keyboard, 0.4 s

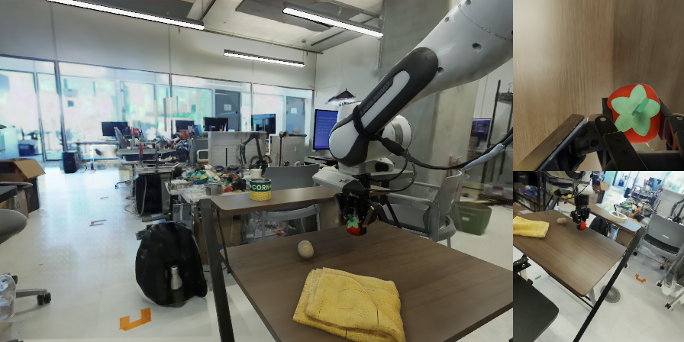R 288 270 684, 13 99 10, -48 -2 88, 40. Camera 332, 0 16 99, 100 -2 0

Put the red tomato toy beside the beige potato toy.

> d1 f1 x40
